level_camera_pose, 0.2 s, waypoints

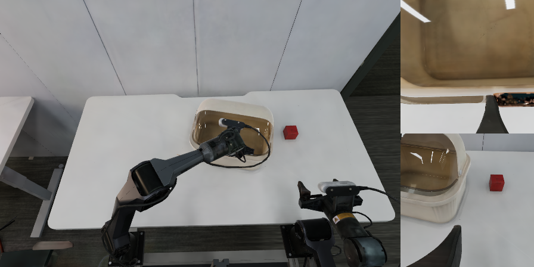R 345 682 239, -2 51 86, 100 -3 4, 99. L 92 772 412, 6 93 37, 98 2 -21, 44. Camera 959, -2 85 53, 100 2 0
R586670310498551586600497504099 L523693353506593537598502479044

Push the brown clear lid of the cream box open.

L523690353507592539598502479039
